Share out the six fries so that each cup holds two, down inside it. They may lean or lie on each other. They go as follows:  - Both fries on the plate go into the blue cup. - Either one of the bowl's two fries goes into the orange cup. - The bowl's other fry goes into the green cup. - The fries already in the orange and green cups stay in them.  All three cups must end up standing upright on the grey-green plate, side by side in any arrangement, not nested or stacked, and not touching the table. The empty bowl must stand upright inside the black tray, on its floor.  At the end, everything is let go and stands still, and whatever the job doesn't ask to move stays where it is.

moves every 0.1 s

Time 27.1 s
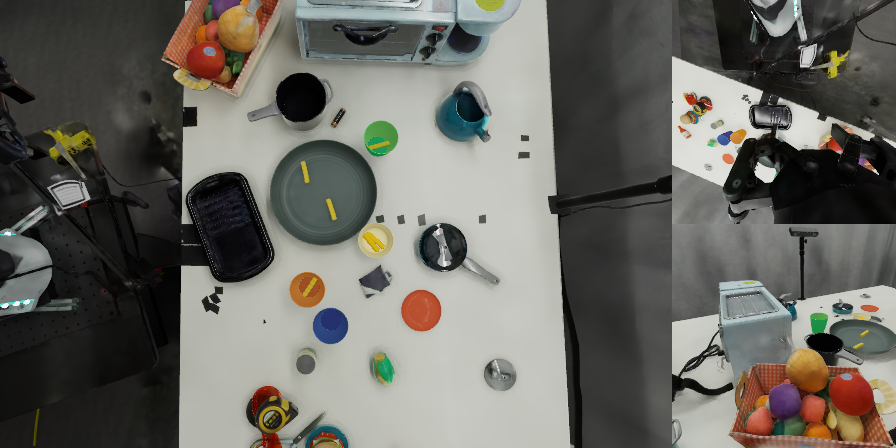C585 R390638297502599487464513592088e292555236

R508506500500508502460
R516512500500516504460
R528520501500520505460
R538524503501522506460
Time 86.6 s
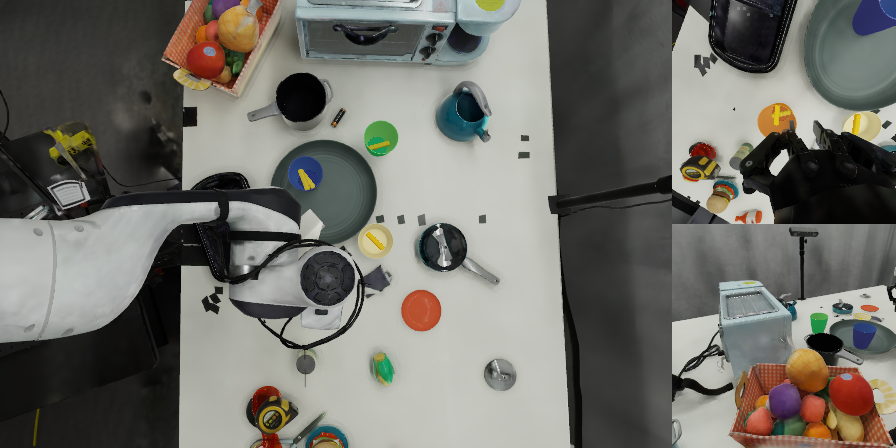C585 R487712242493600497574507567036e391581248

R498523488494501504500
R499514489494501503500
R499509491495501502500
R500506493495501501500
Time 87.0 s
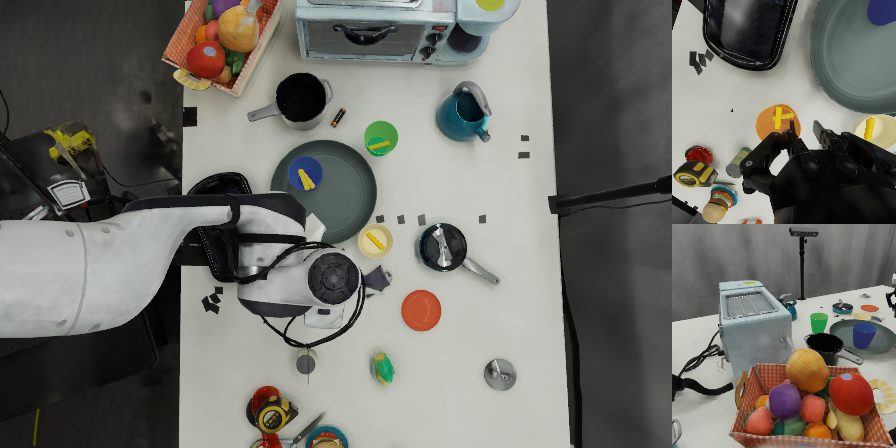C585 R486717241491600496574509566036e394585248

R499507493495501501500
R499508493495501501500
R499509493495501500500
R500507493495501500500
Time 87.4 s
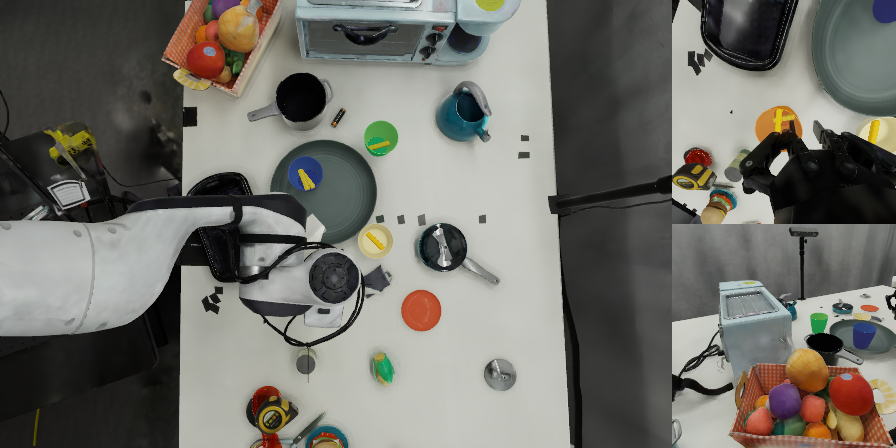C585 R486720241490599496574510566036e394586248

R501505493495501500500
R501502493495501500500
R501500493495501500500
R501499494495501500500
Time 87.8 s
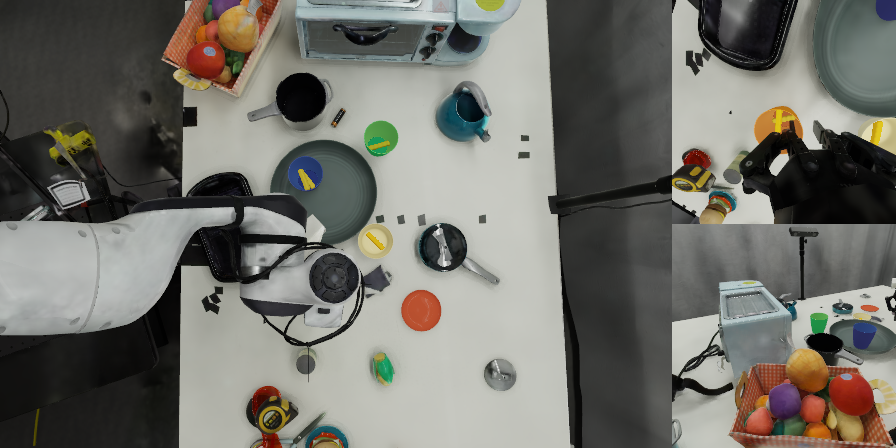C585 R486721240490599495574510566036e395587248

R501499494495500500500
R501500495496500500500
R500500498
hold
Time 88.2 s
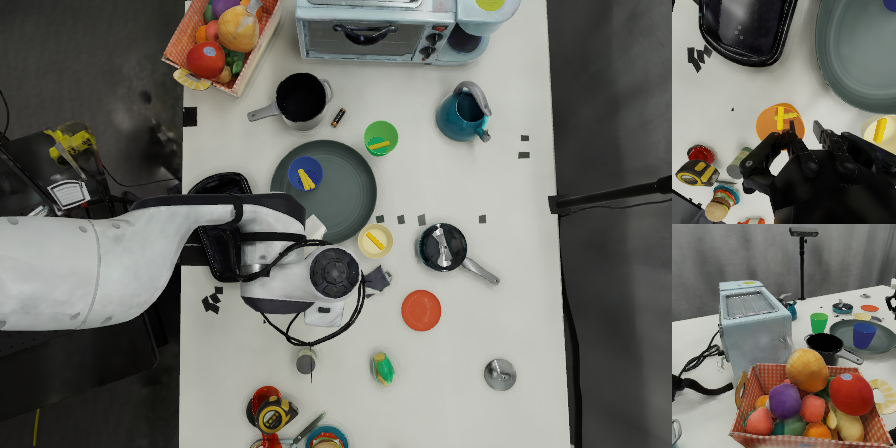C585 R486720239490599492575512565036e395587249

hold
hold
hold
hold
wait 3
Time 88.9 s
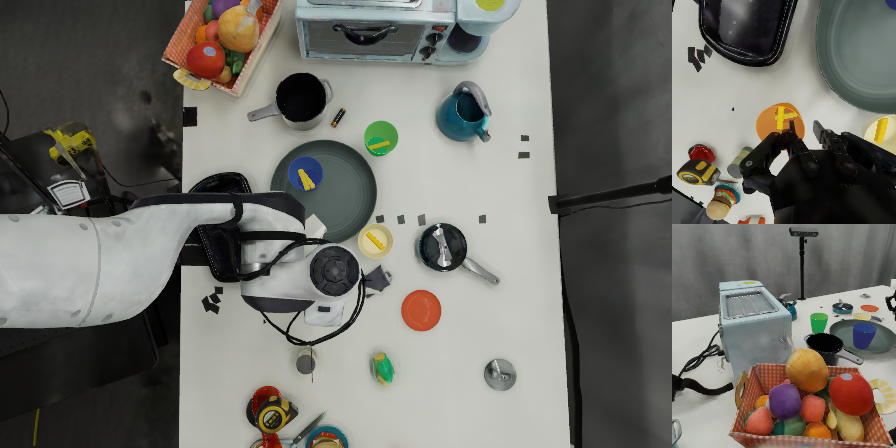C585 R486720239490599491575513565036e395587249

R499500500501500500464
R499500500501500500464
R499500500501500500467
R499500500501500500477
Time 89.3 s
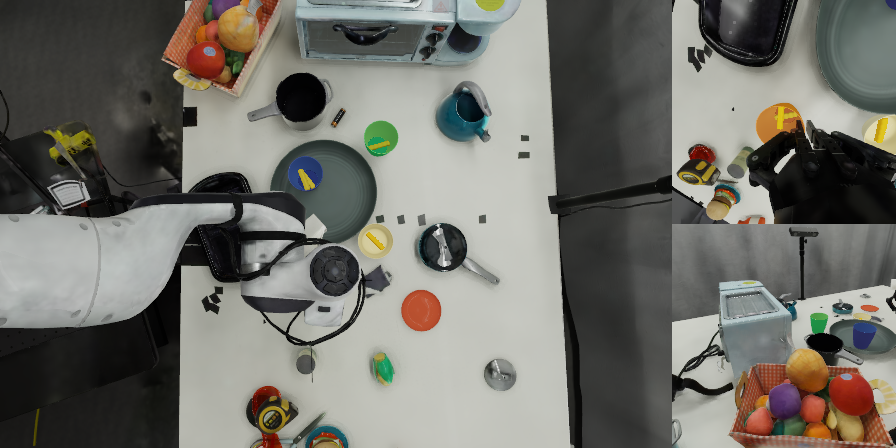C585 R486720239490599491575513565008e395587249

R499500500501500500487
hold
hold
hold
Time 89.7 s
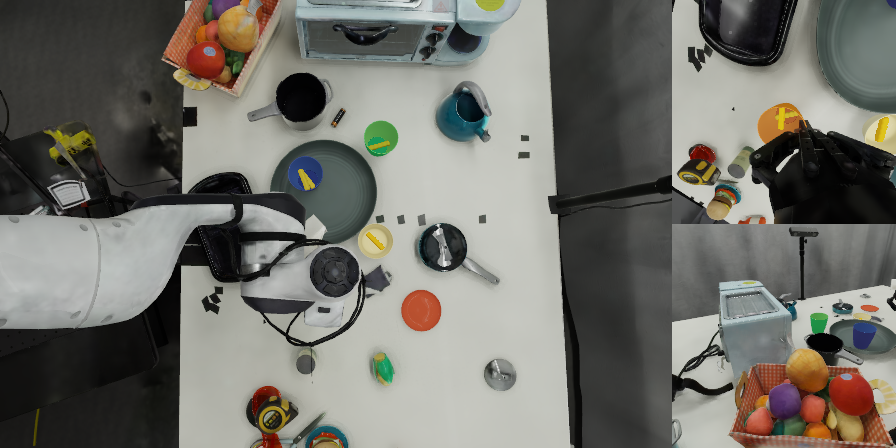C585 R486720238490599491575513565003e395587249

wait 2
R499500502
R499500502
R500491502
R500482503
R501469513
R502457522
R502457534
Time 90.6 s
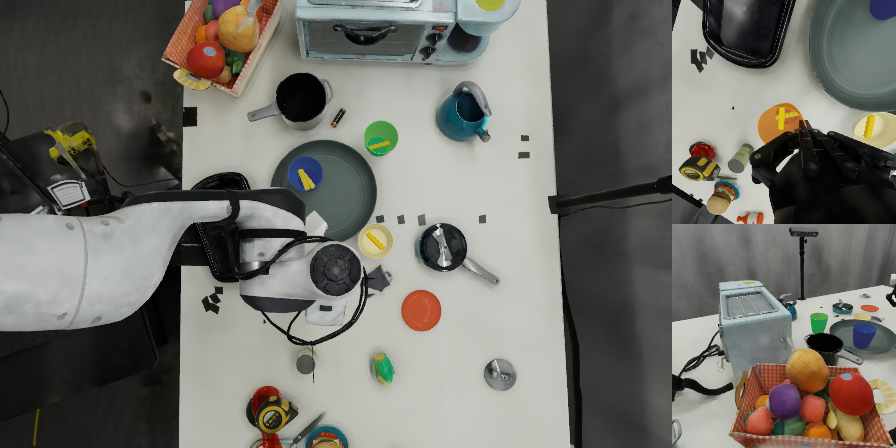C585 R488715242492599493574511566003e393585249

R503462542
R503471547
R502481537498502501497
R503488537498502501497
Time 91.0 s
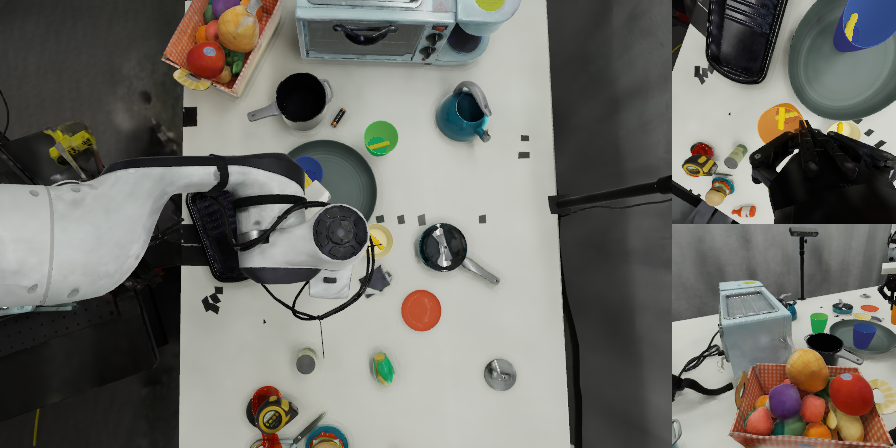C585 R489707255492599494573510567003e391582253

R504491538498503501497
R506492542498503502497
R507494535498503501497
R509501537497502501497
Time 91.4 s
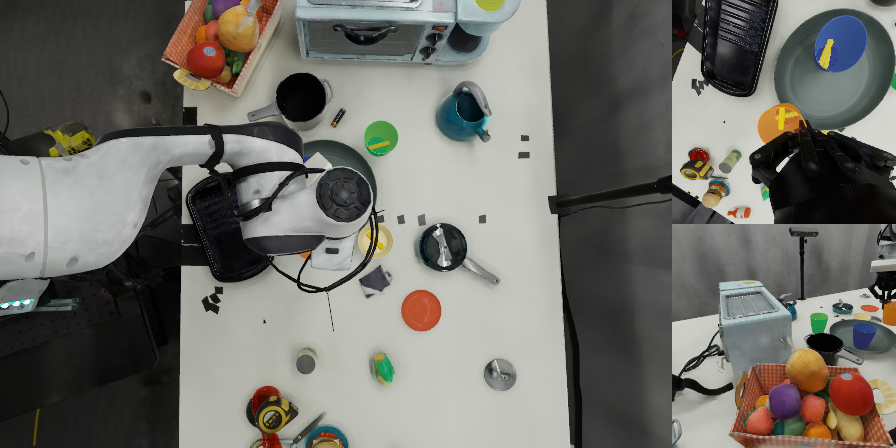C585 R490704266492599494573510567003e391583257

R510508537497502501497
R510512535497502501497
R509518529497503501497
R508520522497503501497
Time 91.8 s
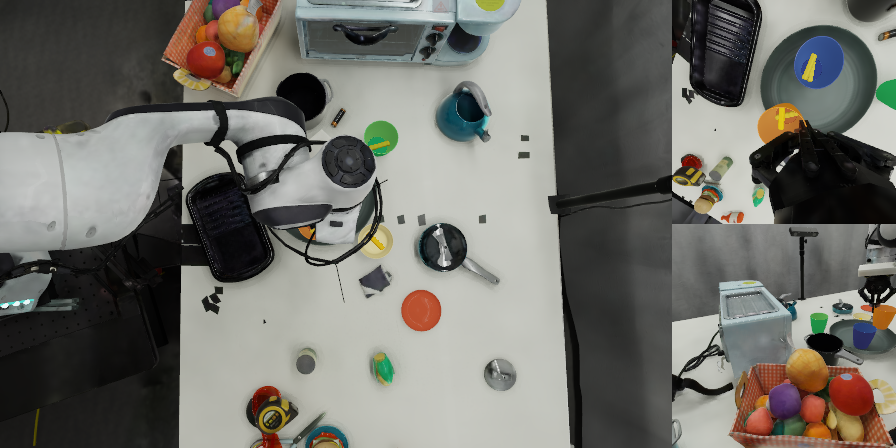C585 R491708276491599494573511567003e393587261

R507520515498503501497
R507518511498502501497
R507513509
R506511508
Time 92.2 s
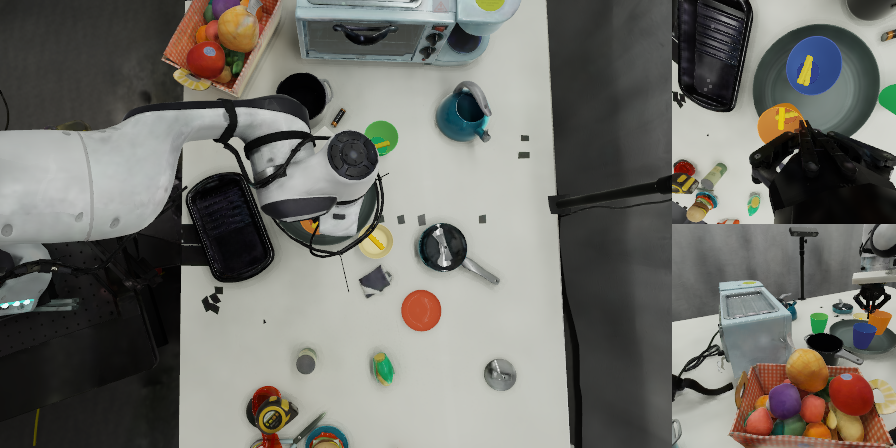C585 R492713279490599493573512567003e395591262

R505509507498502500497
R504509506498502500497
R504509505498502500497
R505510505498503499497
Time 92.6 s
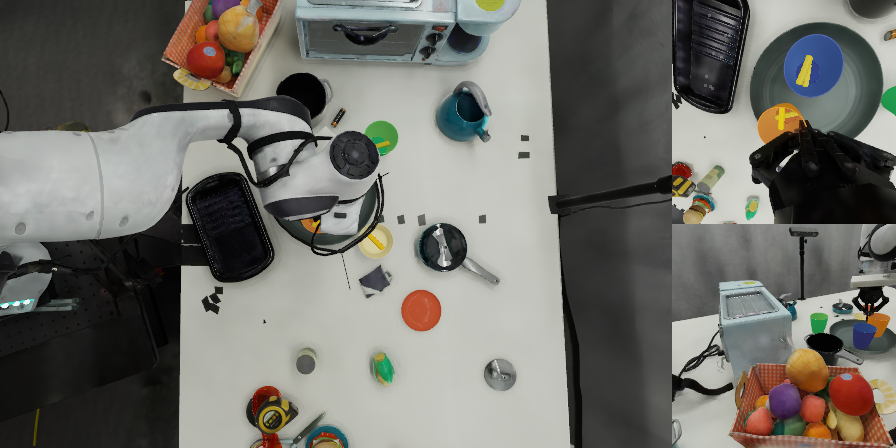C585 R492716279490599493573512567003e396593263

R505508505498503499497
R505506505498502499497
R506504505
R506502505
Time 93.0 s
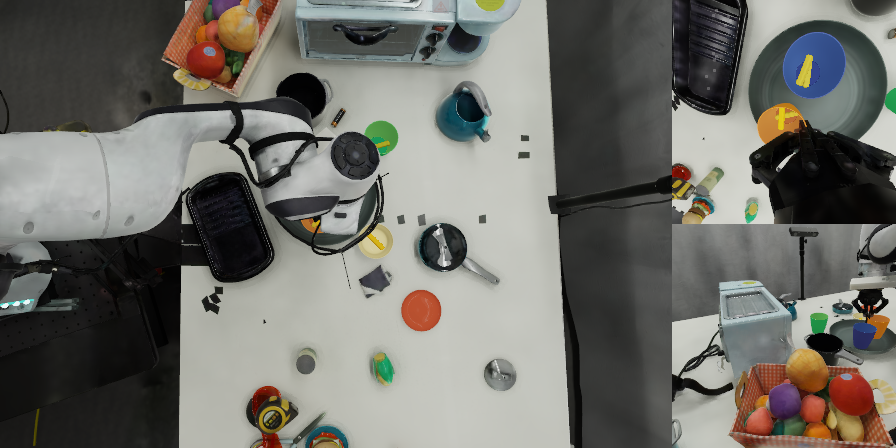C585 R492717279489599493573513567003e396594263

R505501505
R505501504
R504501503
R503501501
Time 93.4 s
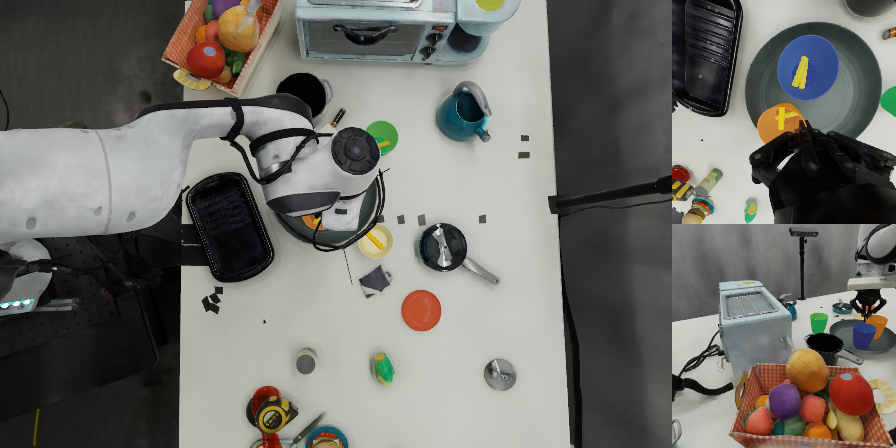C585 R493717281490599493574512566003e397595263

R502501498
R501500497
R500500497
R500499498
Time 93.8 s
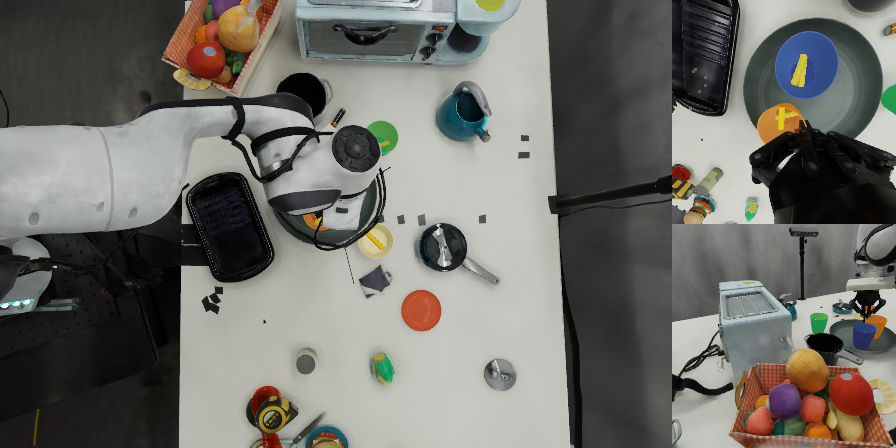C585 R494718281491599492575513565003e397596264

hold
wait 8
R499501500
R499503500
R499503500500500500517
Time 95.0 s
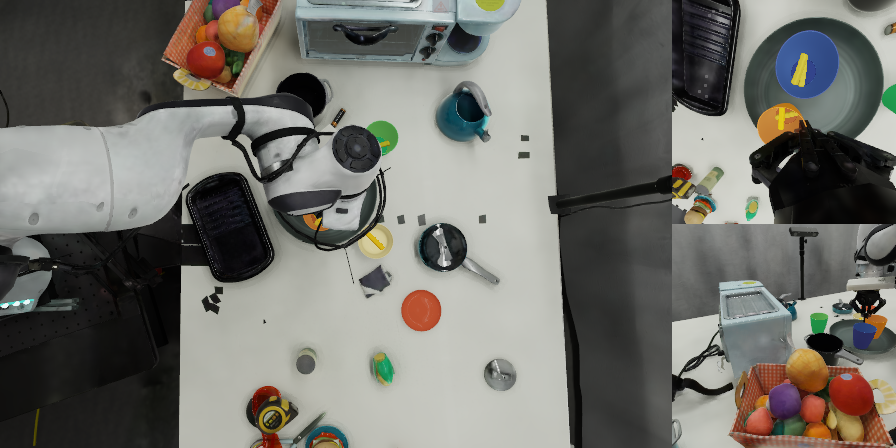C585 R494718280490599491575513565004e397596264

R499503500500500500517
R500502500500500500516
R500502500500500500506
hold
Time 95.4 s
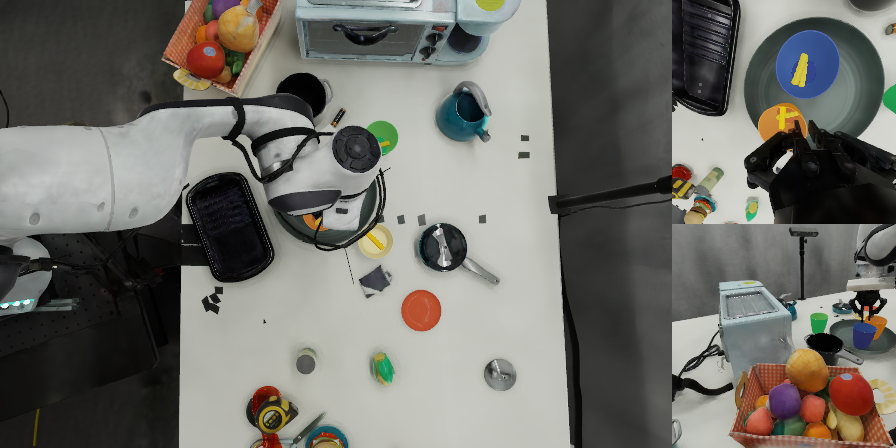C585 R493718280490599491575513565020e397596264

hold
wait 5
R502489502
R503479503
R506469500498499496507
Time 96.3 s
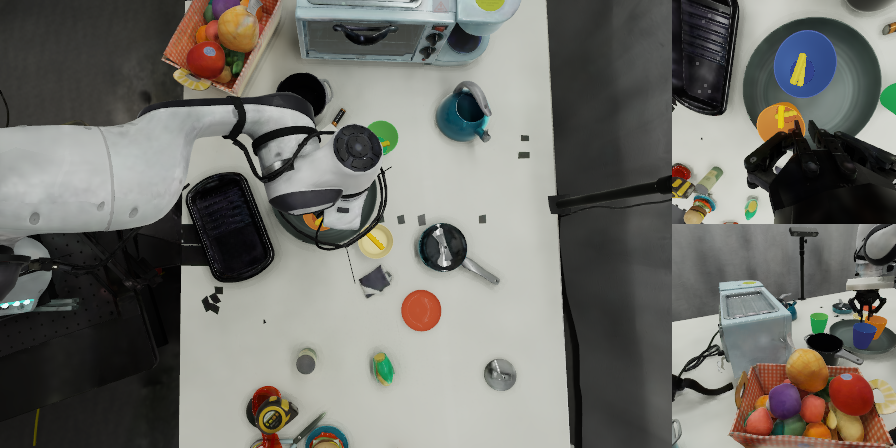C585 R495717281491599492575512565021e397596264

R507461496496497494507
R514468484494496491505
R521479474492495489500
R521491471493496489500
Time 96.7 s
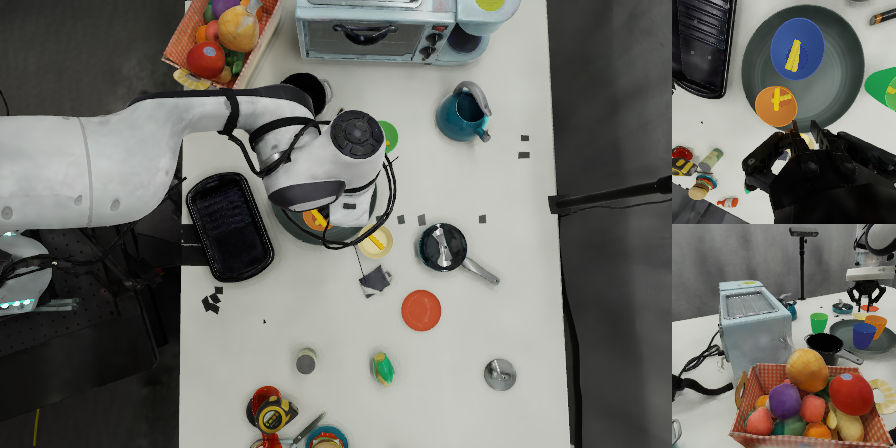C585 R501708278500599486573509568027e395593265

R523503468493496489500
R525510467493496489500
R527514468494496489500
R522513476495496491500
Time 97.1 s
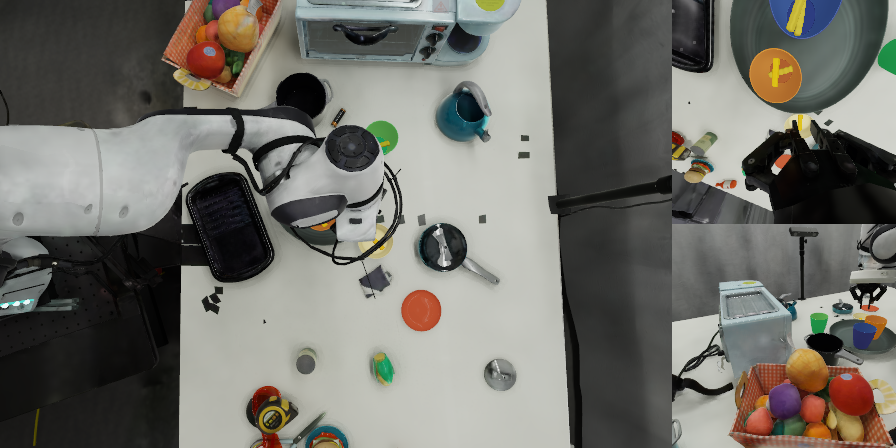C585 R509710269510598480571506570027e396595264

R520513480495496492500
R519511483495496491500
R519509485495496491500
R517508486496496492500
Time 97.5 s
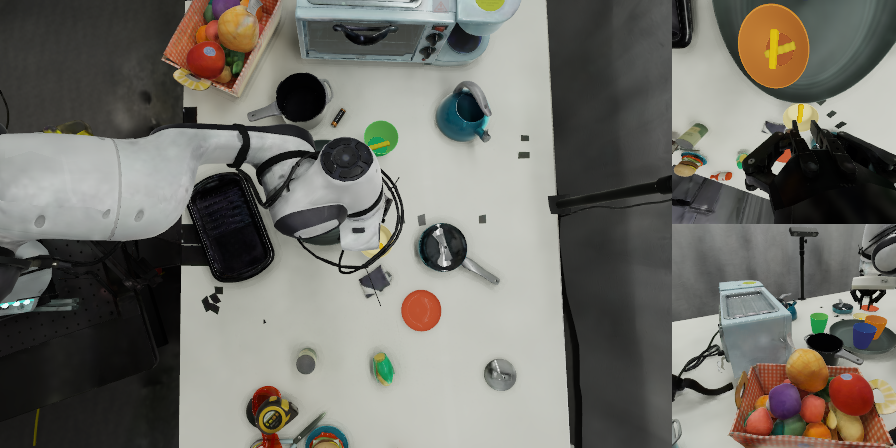C585 R514713264518596477569504572027e398598264

R514507488496497493500
R510504492497498495500
R508504493497498494500
R508504495497498493500
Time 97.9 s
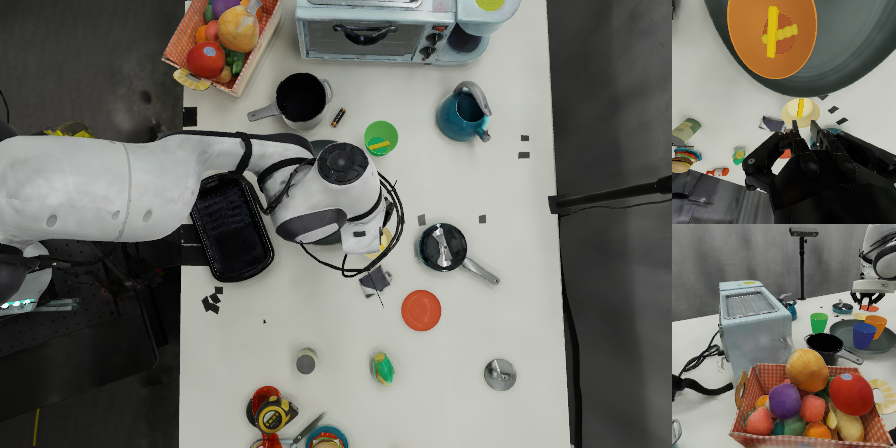C585 R517715261523594475568503573027e398600265

R508505494497497492500
R505507493496497492500
R503508492496497492500
R500506494497498494500
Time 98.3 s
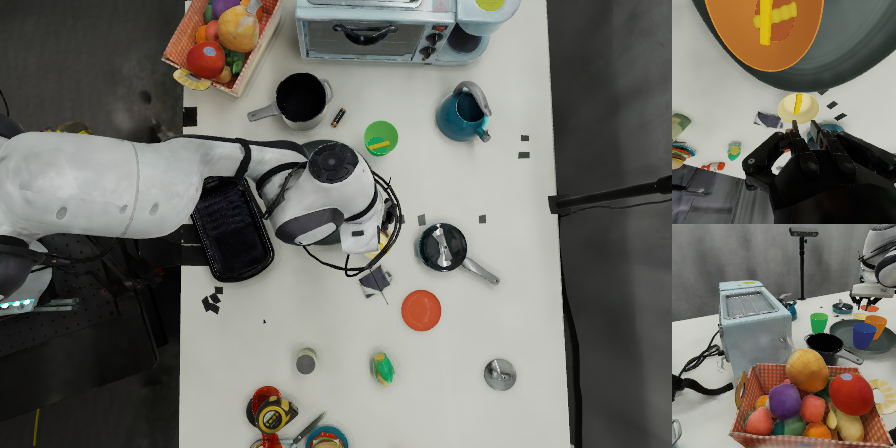C585 R520717260530591473566501575027e398601266

R498504495498499496500
R497501496
R497499496
R497499496
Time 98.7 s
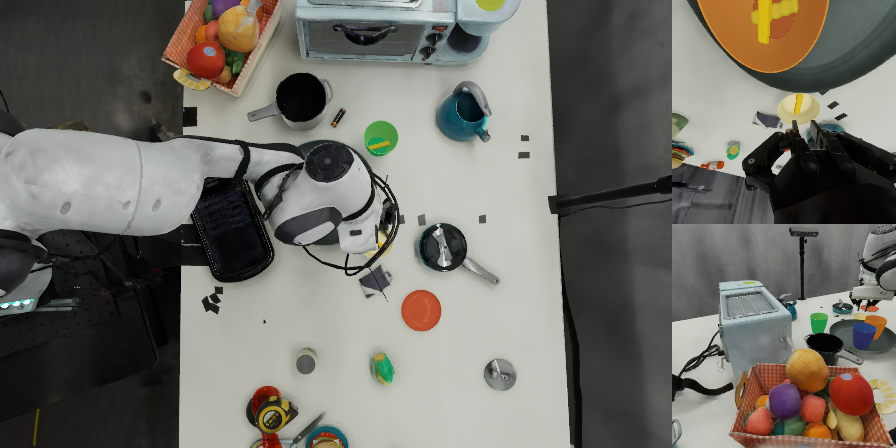C585 R520718260532590472566500575027e398602267

R497499496
R496499497
R496499498
R496498500
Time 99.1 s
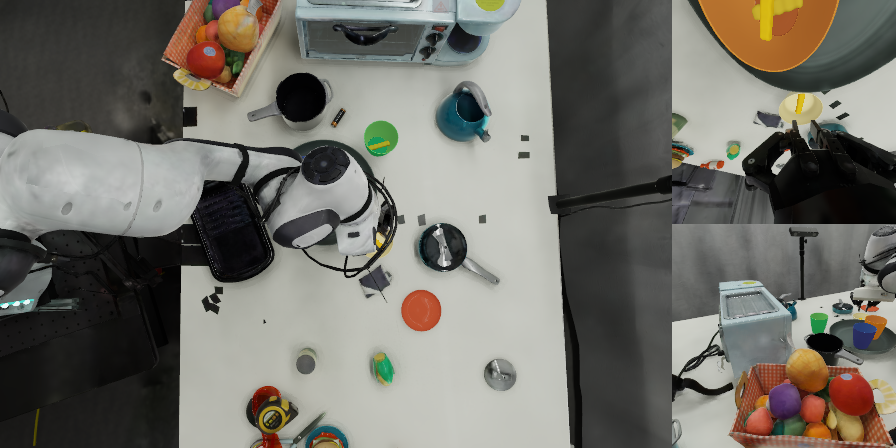C585 R520719259533590471565500576027e398602267

R497496501
R497496501
R498496500
R498498500
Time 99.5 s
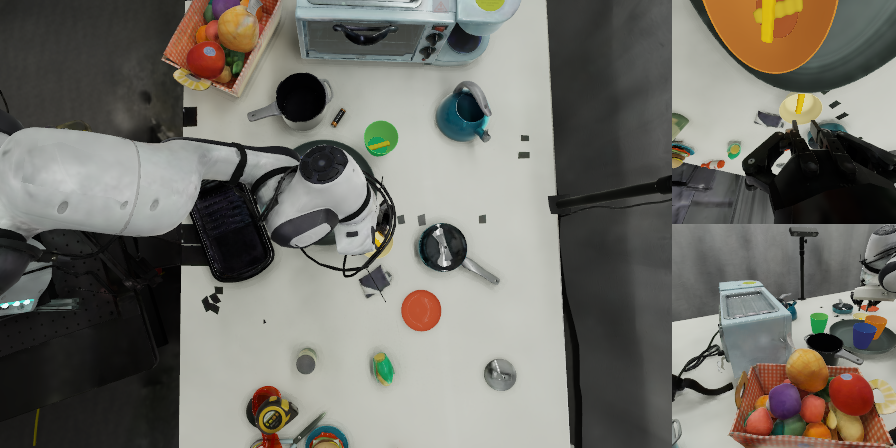C585 R520717259533590472565500576027e398601267

R499499499
hold
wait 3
R499510502500502500500
R497518504500505500500
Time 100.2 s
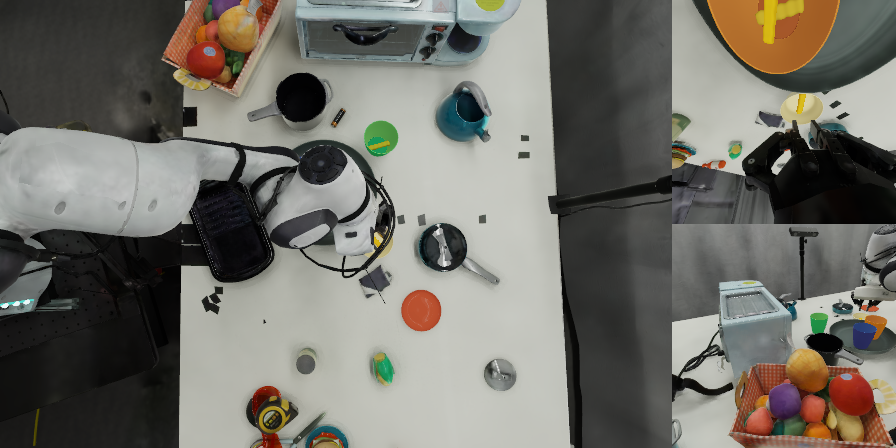C585 R519718259533590472566500575027e398600267

R498518504500504500500
R500522503500504500500
R502523501499503500500
R504522500
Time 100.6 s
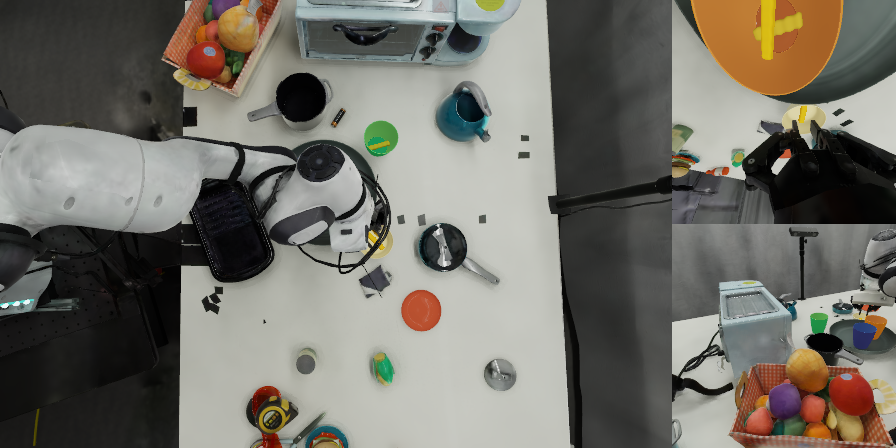C585 R517722260531590471569500573027e398602268

R506520500
R509517501500502499500
R511515502
R512515502
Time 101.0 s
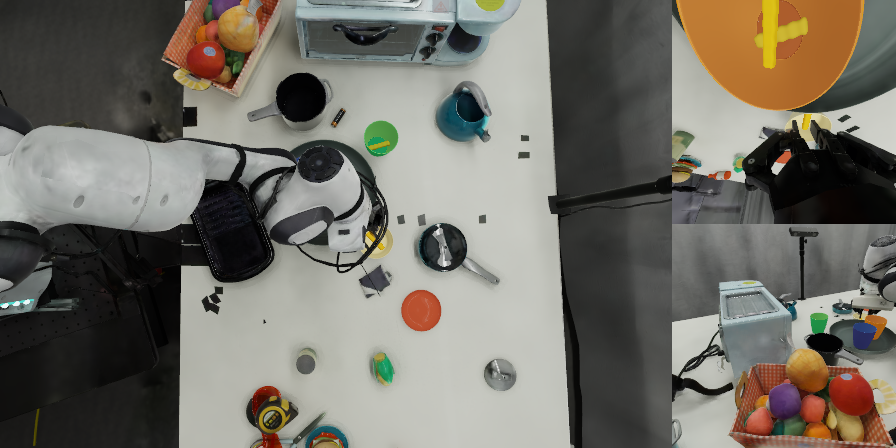C585 R515726260530591470570501572027e399604269

R512516502
R512517502
R512514502
R513511501
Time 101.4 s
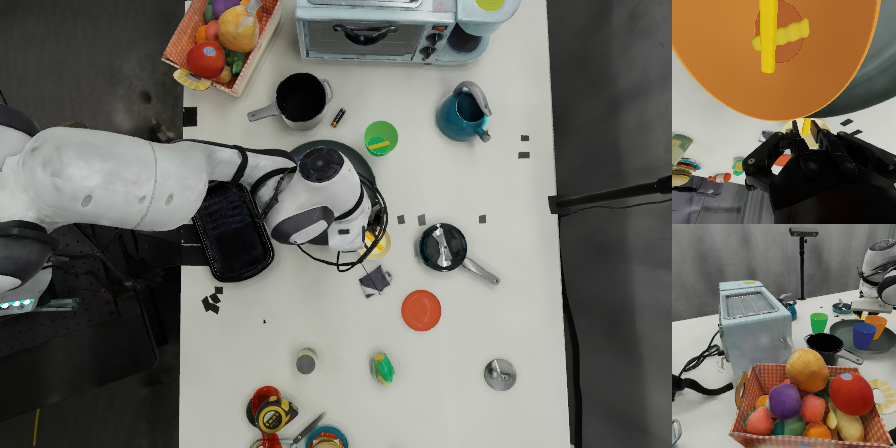C585 R515728260529591470570501571027e399606269

R513509501
R513507502
R512507502
R512507502
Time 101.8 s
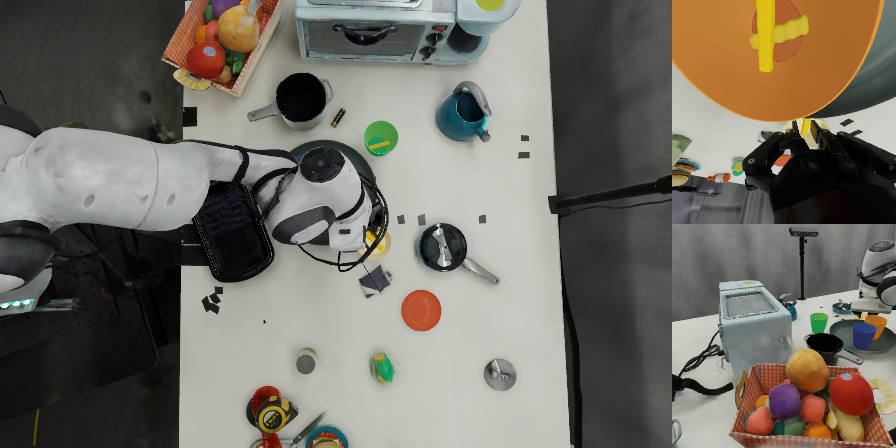C585 R516729260530590469570501571027e399607269

R511507502
R509505502
R507502502
R504499501
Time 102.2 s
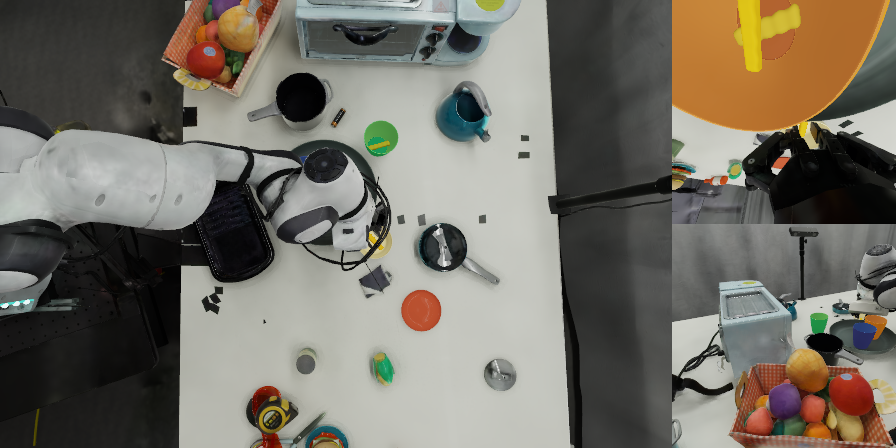C585 R518731260531590470570500571027e400610269

R502497500
R500497499
R498498499
R497499499
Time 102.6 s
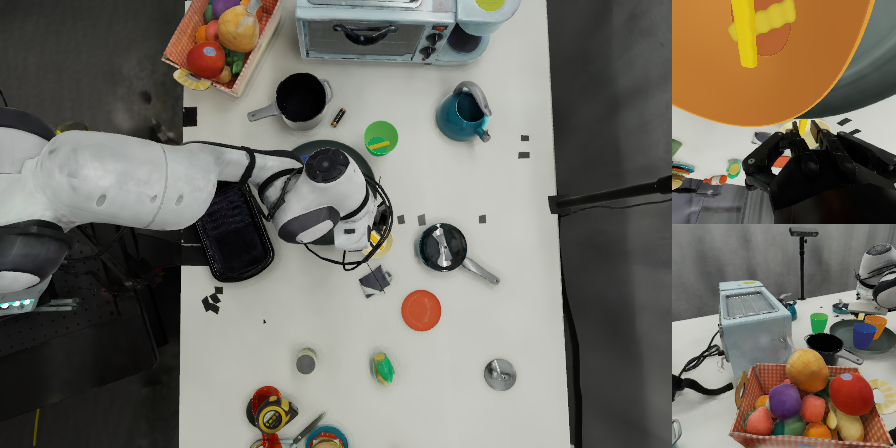C585 R519731260532590470570499571027e400611269

R497499500
R497499500
R497499500
R497499500
R497499500
R497499500500499501473
R497499500500499501473
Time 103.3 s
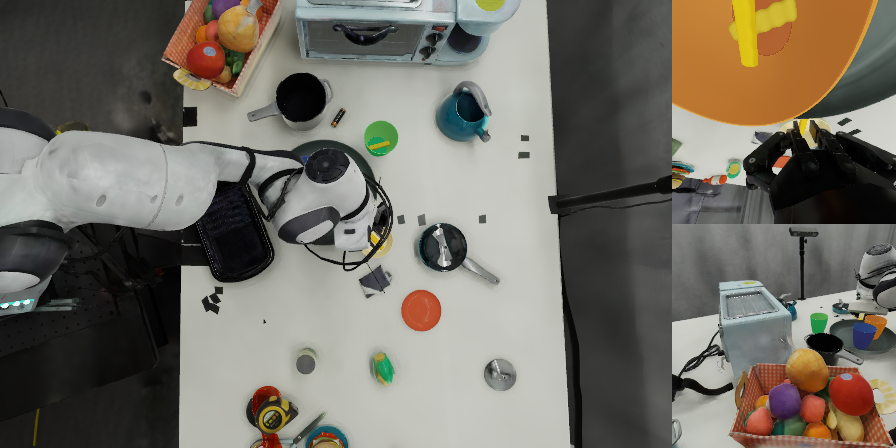C585 R519731260531590470570499571019e400611269

R497499500500500501476
R497499500500500501486
R497499500500500501490
R497499500500500501490
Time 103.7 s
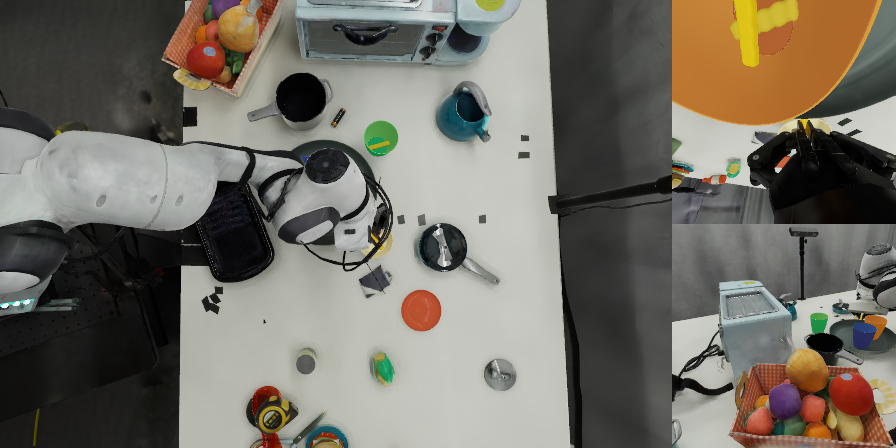C585 R519731260531590470570500572010e400611269

R497499500500500500490
R498499501
R498500501
hold
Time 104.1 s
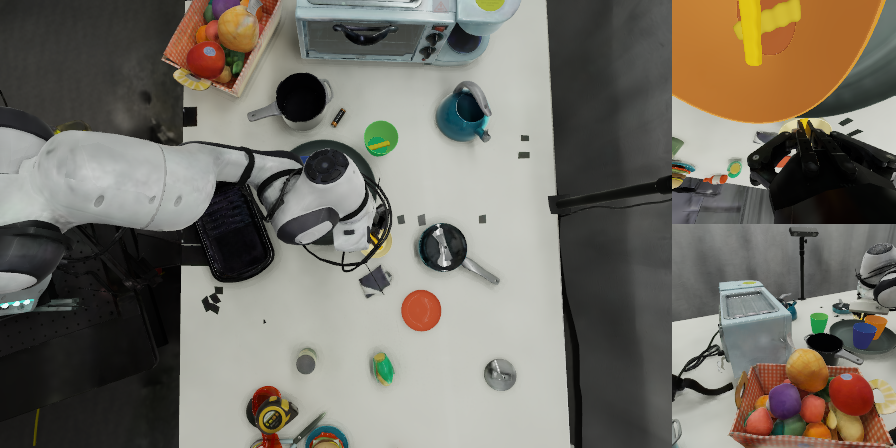C585 R518730260531590470570500571010e400610269

hold
R500491501
R501482501
R501462502500496500490
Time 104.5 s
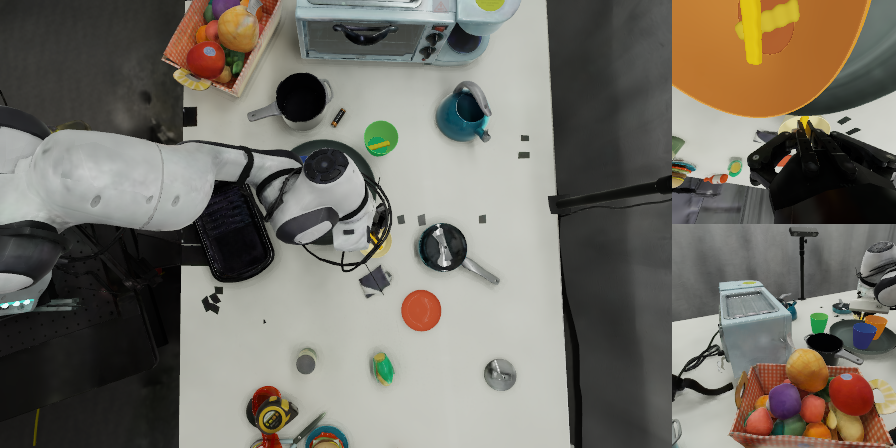C585 R519728260531590470570499572010e400608269

R501446501500492501490
R499431503500486502490
R496423504501482502490
R494425507501479503490
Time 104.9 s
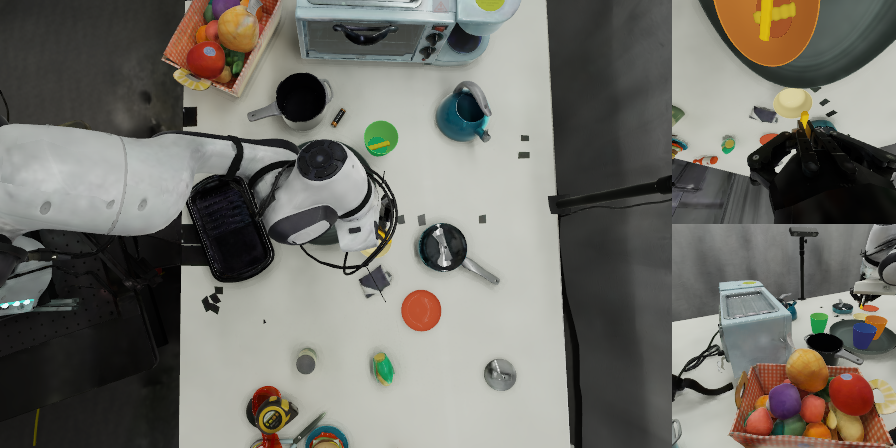C585 R521709263535590476559498581010e396596266

R493430510501478504490
R492445516500478504490
R493458521499478504490
R494477529499477504490
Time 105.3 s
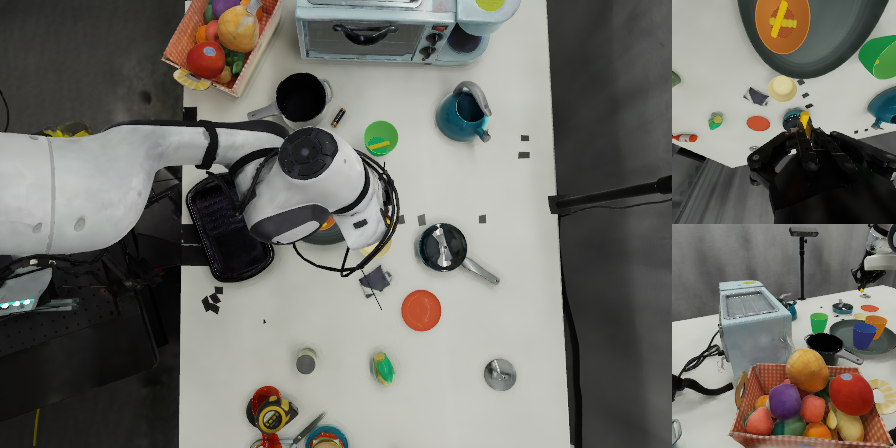C585 R520691270538592487538498593010e391584261

R497492534499477504490
R499506536499480504490
R502515536499483503490
R505518535499485502490
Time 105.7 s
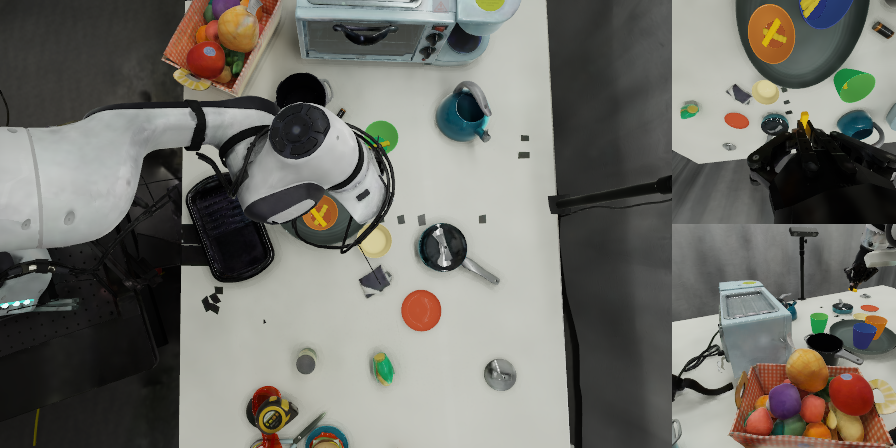C585 R517690284537593495516498599010e390583260

R508521535499486502490
R513523536499487501491
R517523537499487501491
R519519526499491500491
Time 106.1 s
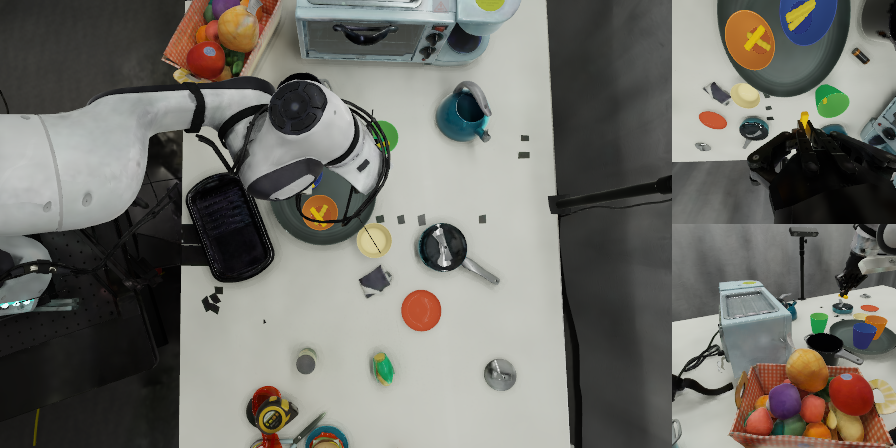C585 R515694297535594501501498600010e392586262

R520520527499491500491
R520521529498490501491
R519522532498489501491
R519519524498492501491
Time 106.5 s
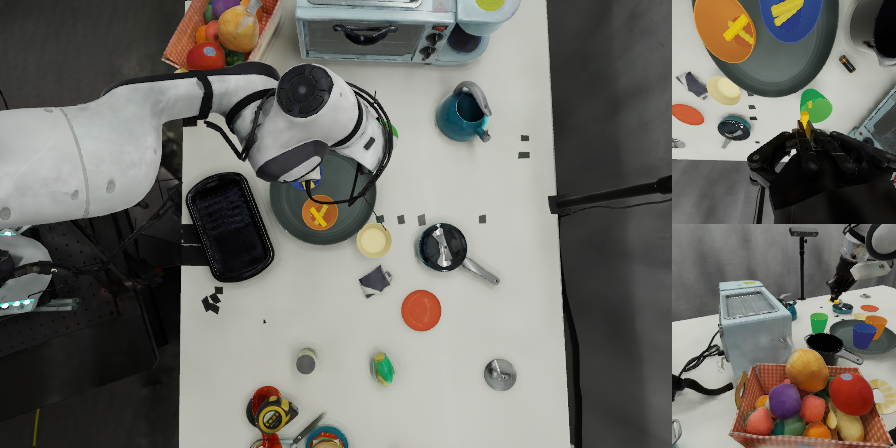C585 R516698308534594506489498599010e394591264

R518519520498491500491
R518518516498491500491
R517518514498492500491
R517517511498493501491
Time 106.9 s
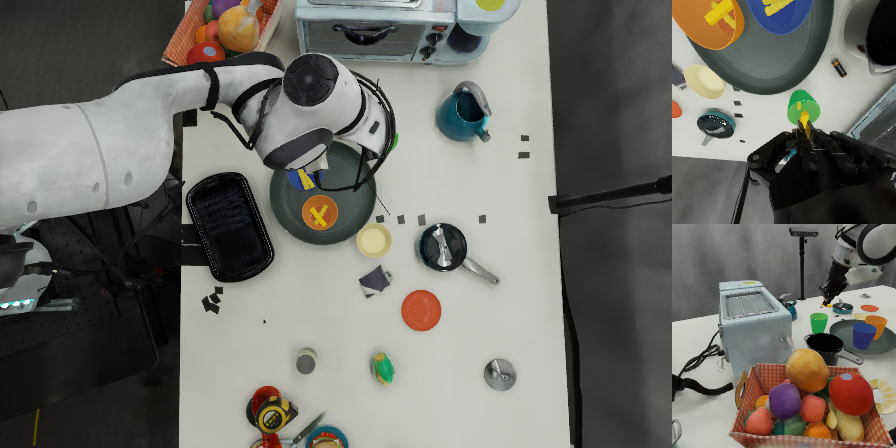C585 R517701315533594509478498598010e396595266

R516516508498494501491
R516516504498494501491
R516516502499494501491
R515516500499493501491
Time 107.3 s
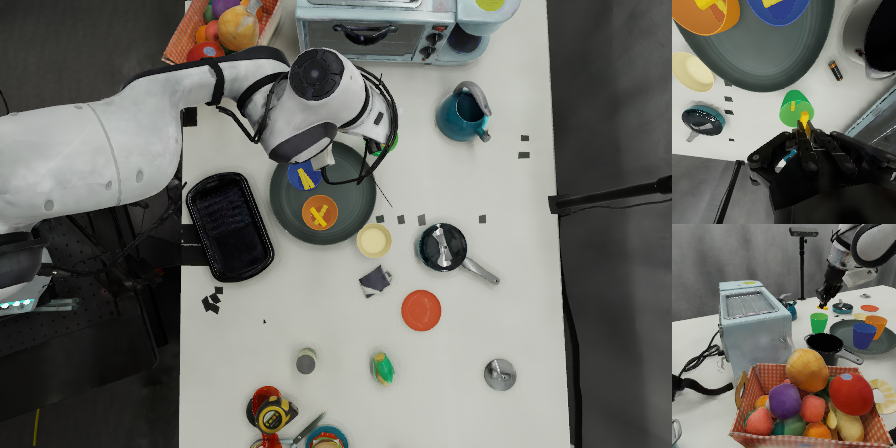C585 R517703319531594511470499595010e397599266

R515517499499493501491
R515517498499493501491
R514514497499496500491
R514512495
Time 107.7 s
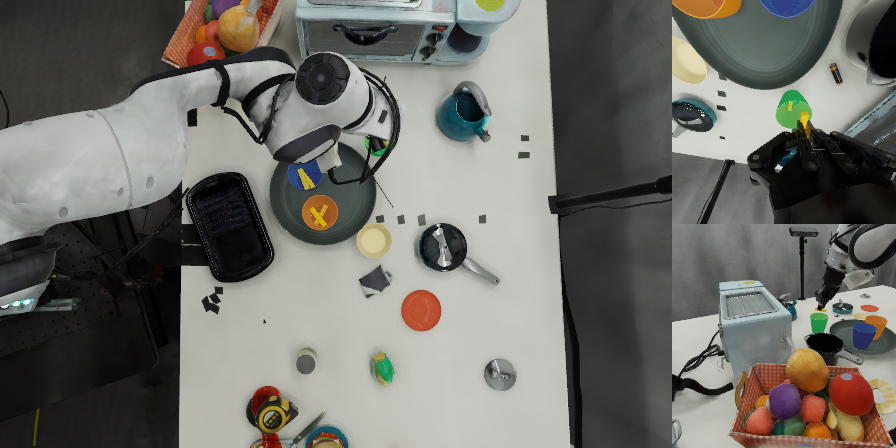C585 R518705320529595513463499593010e399601265

R513510494
R513509493
R513509493
R513510493
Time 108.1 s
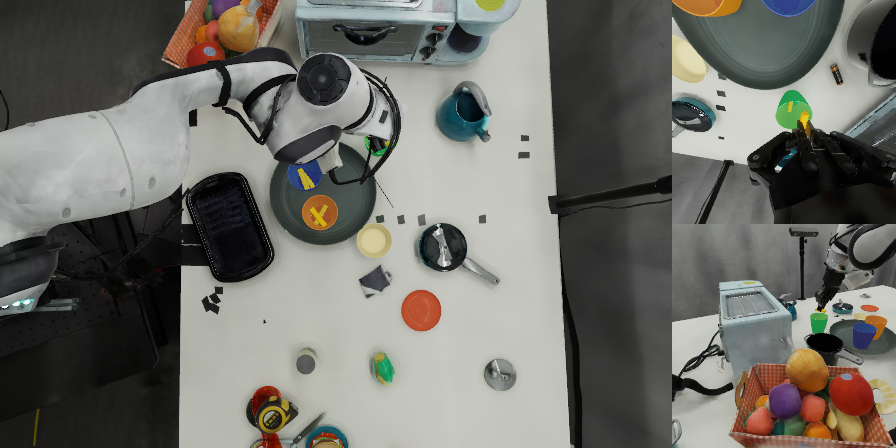C585 R518706320529595513462499593010e399602265

R513508494
R513503496
R512496498
R508492500
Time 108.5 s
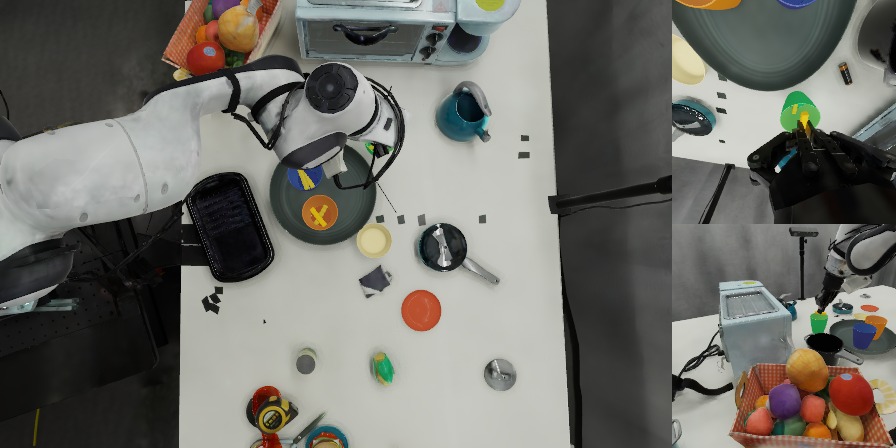C585 R520709318529595512463499593010e400606265

R504491501
R500494501
R498498501
R496500501
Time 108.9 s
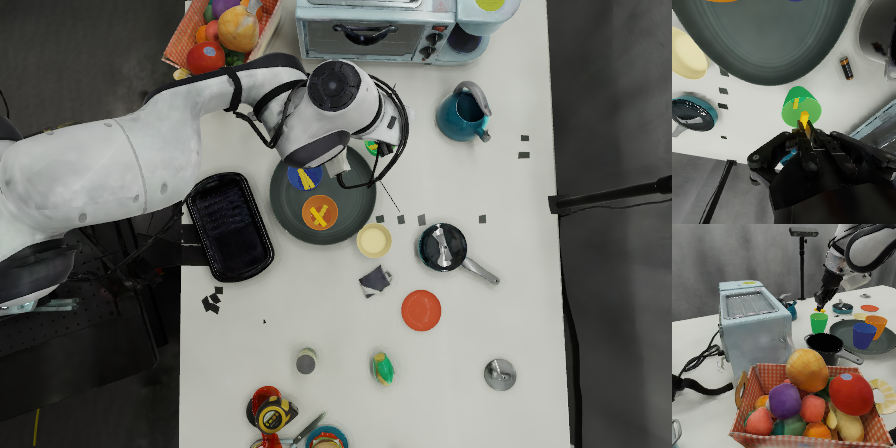C585 R522707318530595512463499593010e400606265

R496500501
R496500500
R497500500
R497500499
R497500499
R497500498
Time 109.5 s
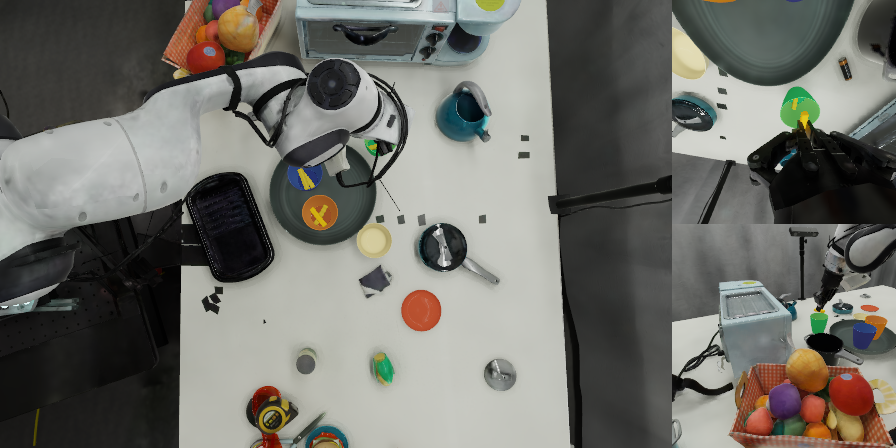C585 R521708319530595513463499593010e400606266

R498500498
R498499498
R499498499
R499498499
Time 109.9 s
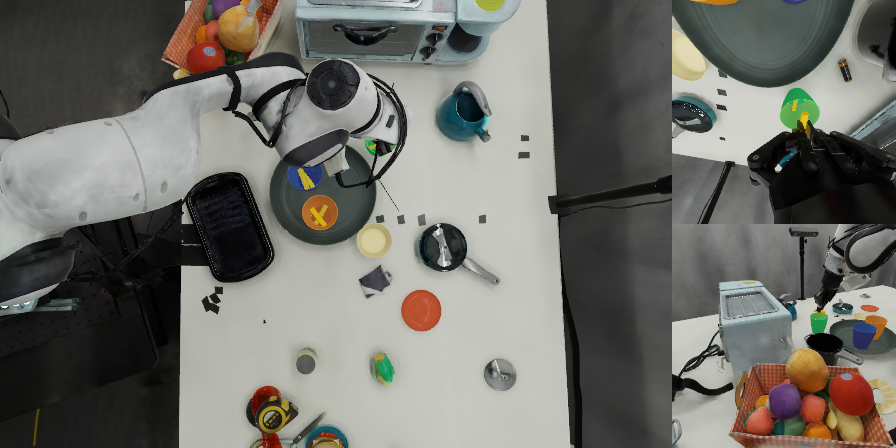C585 R521708319529595512463499593010e400606266

R500498499
R500498499
hold
hold
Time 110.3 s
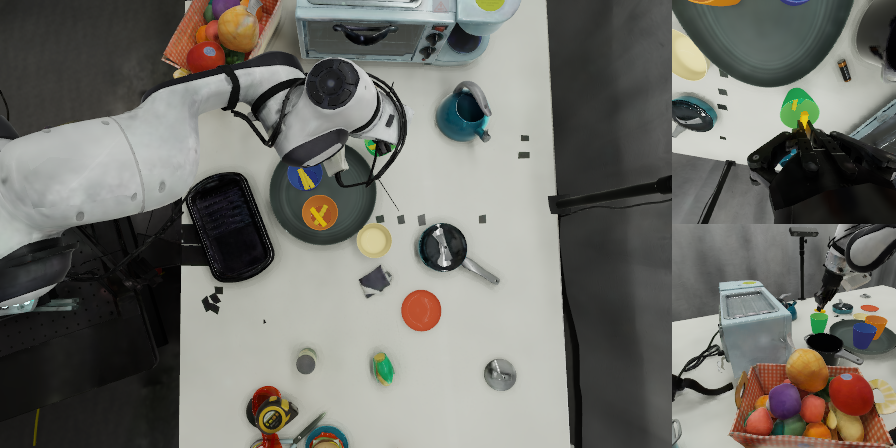C585 R521707319529595512463500593010e400606265

hold
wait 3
R502508500
R503515500
R503524500
